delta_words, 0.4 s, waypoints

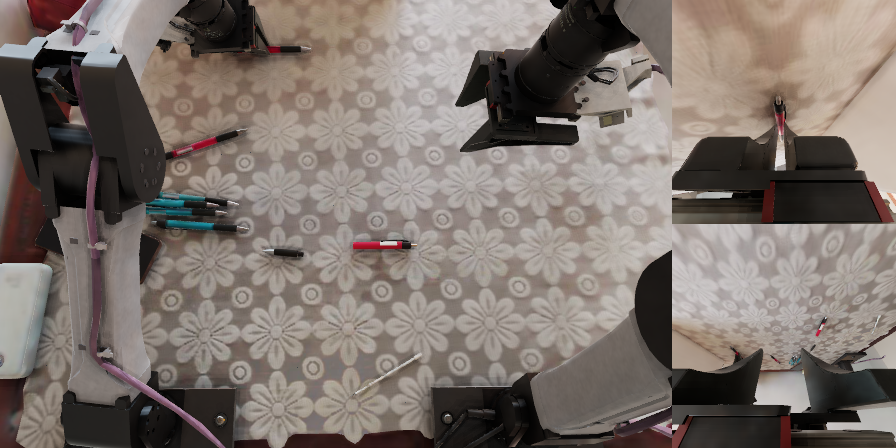R 169 473 265, -11 99 -2, 1 -2 -100, 60. L -121 596 469, 12 96 25, -2 -25 97, 8. Camera 609, 0 96 28, 100 0 0

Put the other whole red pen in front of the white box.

R tipaway 0 open 1 L up 2 away 2 tipaway 0 open 18
